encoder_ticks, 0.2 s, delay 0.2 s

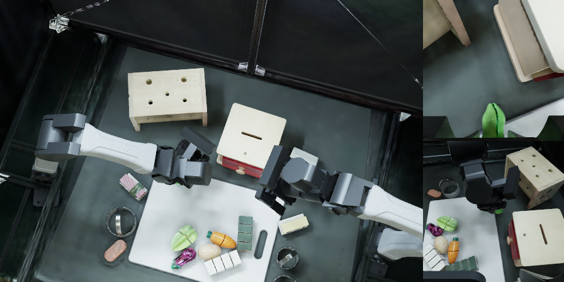R joints 0 73 76 -46 1 1, 50 -132 240, 12 72 -68, 99 -17 -1, 74. L joints -6 108 73 -39 -27 -57, 83 88 31, 47 -19 -86, -39 -92 -1, 38. Camera -269 -69 1614, 28 7 -96, 24 -97 0
2047,2880,2911,1530,2054,2061,74,1976,3282,2882,1603,1745,1397,38

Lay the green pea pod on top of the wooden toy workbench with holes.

2047,2880,2911,1530,2054,2061,74,1980,3281,2863,1631,1762,1418,28
